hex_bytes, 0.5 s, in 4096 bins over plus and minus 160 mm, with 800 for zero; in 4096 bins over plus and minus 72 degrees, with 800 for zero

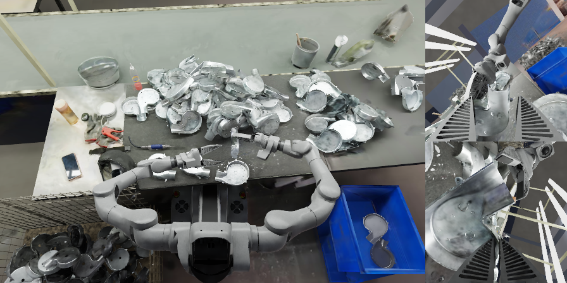R 155 1206 681, -91 21 36, -28 -95 -16, 8. L 70 1217 572, 97 4 23, 15 63 -76, 79. Camera 1402, 2 88 47, 100 -2 0

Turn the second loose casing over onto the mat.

8047FE7F9800800800FFF8008008007FF802804551
